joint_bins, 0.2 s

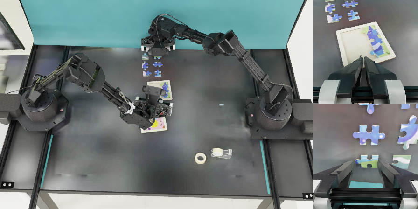R joints -36 56 -46 0 81 -129, 334 2 13, -1 -2 -100, -7 100 -2, 37. L joints -13 42 7 -109 -71 43, 84 -2 26, 88 -17 -45, -18 -98 0, 0. Camera -773 -23 1254, 56 1 -83, 3 -100 0

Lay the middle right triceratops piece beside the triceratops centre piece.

128 127 130 128 127 128 0 128 128 128 128 128 128 0
